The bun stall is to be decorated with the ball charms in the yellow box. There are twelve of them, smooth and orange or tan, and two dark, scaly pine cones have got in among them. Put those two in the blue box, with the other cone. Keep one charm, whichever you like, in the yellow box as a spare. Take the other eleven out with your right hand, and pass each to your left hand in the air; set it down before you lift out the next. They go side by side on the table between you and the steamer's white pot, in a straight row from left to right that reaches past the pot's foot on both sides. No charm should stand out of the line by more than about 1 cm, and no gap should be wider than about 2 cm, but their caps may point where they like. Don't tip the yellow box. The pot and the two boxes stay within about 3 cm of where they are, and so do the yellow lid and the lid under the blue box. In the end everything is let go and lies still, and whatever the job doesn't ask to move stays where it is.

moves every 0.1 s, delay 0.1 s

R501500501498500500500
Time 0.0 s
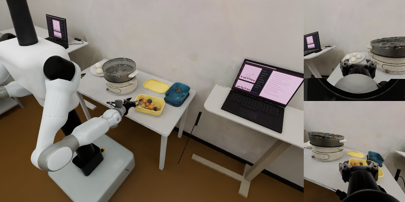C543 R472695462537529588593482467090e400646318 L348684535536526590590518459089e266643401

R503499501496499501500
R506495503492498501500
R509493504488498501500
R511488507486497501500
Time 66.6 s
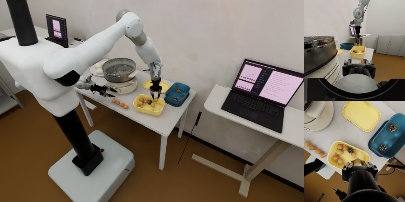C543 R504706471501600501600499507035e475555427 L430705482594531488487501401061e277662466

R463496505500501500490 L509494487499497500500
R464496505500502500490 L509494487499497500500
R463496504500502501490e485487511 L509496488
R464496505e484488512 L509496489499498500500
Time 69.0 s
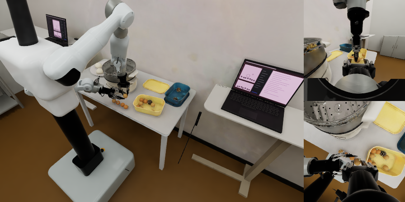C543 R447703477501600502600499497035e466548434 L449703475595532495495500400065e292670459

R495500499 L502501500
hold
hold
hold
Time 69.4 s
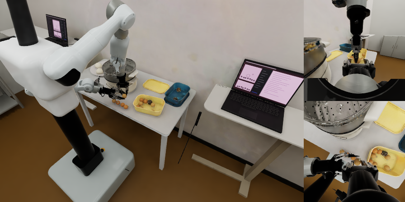C543 R446703477500600501600500497035e467549434 L449703475595532495495500400065e292670459

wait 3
L500500500500499500460
L500500500500499500460
L499500499500500500469
L499500499500500500488
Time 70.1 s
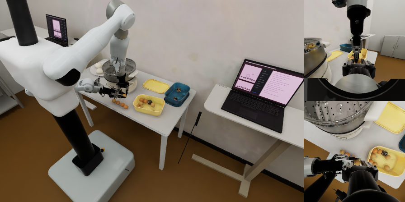C543 R446703477500600501600500497035e467549434 L449703475595532496495501400036e292671459

L499500499500500500489
L499500499500500500489
hold
R500500499500501500514
R500500499500501500511
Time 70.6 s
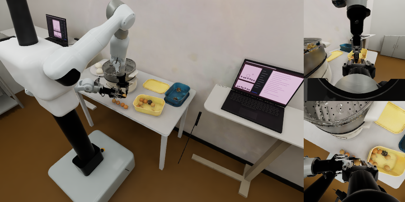C543 R445703477500600501600500496037e467549433 L449703475595532496495501400036e292670459

R501497500500500500507 L500505500
R501494501 L499510500
R505490502501500499500 L496516502
R508489502501499499500e506495488 L493519502499501500490
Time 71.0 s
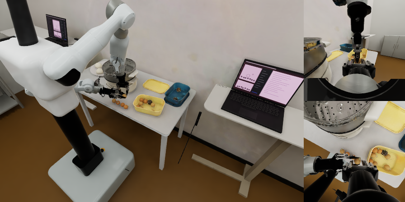C543 R445701476500600501600500497044e468548432 L449705476595531496495501400036e292670459

R516491502502497498500e508497487 L484520506499503501490
R519494503504497498500 L477519511500503501490
R526500502504496497500 L472513516500503501490
R531504502504495496500 L470510514499504501490
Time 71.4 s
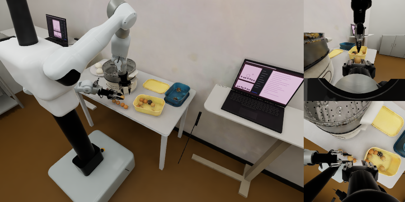C543 R453700477504600505600496503044e470547428 L441711479595531491490501400036e287668462

R533506502504495496500e503499495 L469507517500505501490
R532507502504495497500e501499497 L469508516500505501490
R534506501504495496500 L469508518500504500490
R535505502505495496500 L469507517500504500490
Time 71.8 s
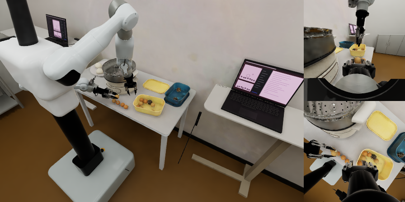C543 R465702478508599511599491512044e472548426 L429713485594530484483501401036e279663467

R534506502505495496505 L468509517500504501490
R533507501504495496505 L469508517500504501490
R532508500504495496505 L473512515499503501490
R531507500504496497500 L479515512499503501490
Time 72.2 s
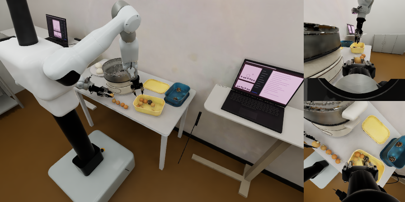C543 R478705479513597518596484521049e475549423 L417715491593531478477501403036e274658471

R520505499502498498500 L488512507
R517504500502498498500 L495512508
R516504502503497498500 L499511506
R517504500502498499500 L499513505
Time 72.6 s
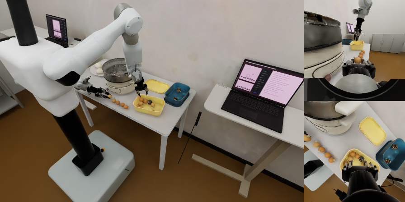C543 R486707479515596522595480525050e476551422 L413721492592531477475500403036e273658472

R513503500501499499500 L499511504
R512502501502499499500 L501509504
R509502501 L502507504
R509502499501500499500 L503506503
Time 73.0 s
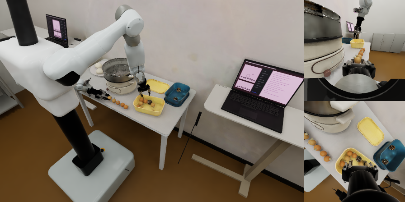C543 R490708479515596524594479527050e477552421 L412726492592531476475499403036e275659471

R508501501501499499500 L502506504
R508502501501499499500 L502506503
R507501501 L502504503
R503501500 L502503503
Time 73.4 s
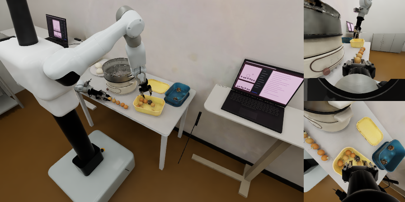C543 R492708479516596525593477528050e478552421 L412727492592531477475500403036e276660471

L501503503
L500503503
L500503503
L500503503
L499503502
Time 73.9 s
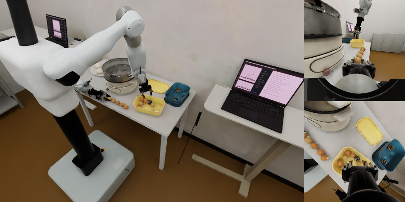C543 R492708479516595525593477528050e478553421 L413727492592531476475500403036e277660471

L499503502
L499503502
R503513505 L499502502501500501514
R506525509 L499502502501500501509
R505533509 L500501502500500500519
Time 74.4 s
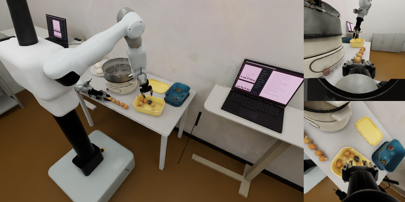C543 R494713481516595526593477527050e479557423 L412729492592532476475500403044e277660471

R504534509 L502497502500500499514
R502528506e506527508 L502493501500500499509
R500521504e505521503 L501491500
R500513502 L497485501
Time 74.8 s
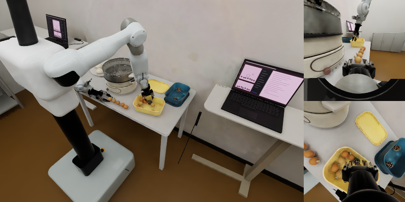C543 R496724484516595526593477527050e480566427 L412727493592532476475500403057e276659472

R500508501 L495480501
R500503501 L493476500
R500501502 L492475498
R500501502 L493477498
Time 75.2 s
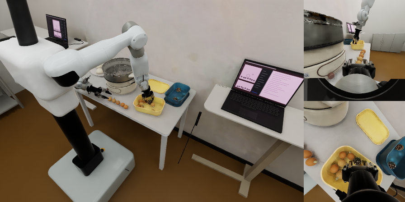C543 R496726484516595525594477527050e481569427 L410718494592532477475501403057e272656473

L494480498
R499500502 L496489497
R499500502 L497497497
R499500502501499500477 L498502496
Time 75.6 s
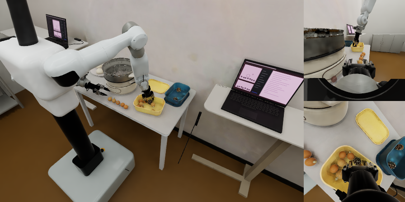C543 R496726484516595525594477527050e481569427 L410712495592531476475501403057e269653474

R499501502501499500477 L498502497
R499501500500500500483 L498502497
R499501499500500500490 L498502497
R498495497500500500490 L498501498
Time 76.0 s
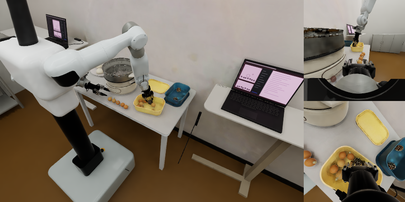C543 R496726484516595526593477527038e481568427 L409713494592531476475501403057e268653474

R498489496500500500490
R498476494
R498466493
R498471495
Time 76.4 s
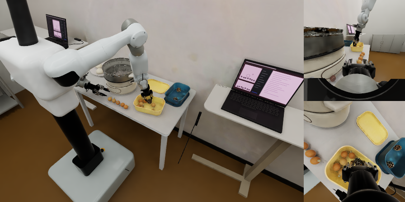C543 R494719482516595526593477528038e481563423 L409713494592531476475500403057e268653473

R501470496e503479478
R503466494501502500490e503478472
R503472499502503500490
R511480504503505500490
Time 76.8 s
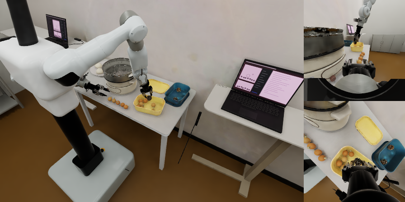C543 R494708480516595526594477526038e481556416 L409713494592531476475500403057e268653473

R519485505504508500490
R530489509505510499490
R535495512505511499490
R536498514506512500490
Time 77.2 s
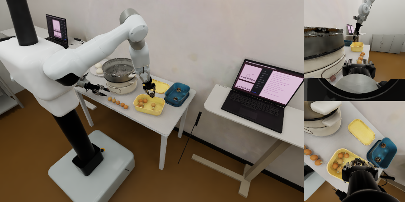C543 R504704483520593530596475512038e483555412 L409713494592531476475500403057e268653473

R535499513506513500490e510517490
R535499513506512500490e510518490
R534500513506512500490
R535500512505512500490
